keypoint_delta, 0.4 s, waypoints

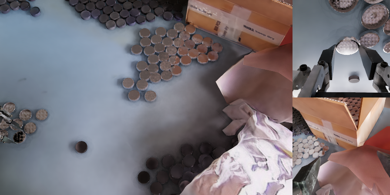R 388 683 392, -15 57 81, 99 3 16, 88. L -369 937 278, 38 92 -12, 31 -1 95, 36. Camera 977, 0 92 39, 100 0 0

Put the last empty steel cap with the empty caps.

L488522505497499490503498506
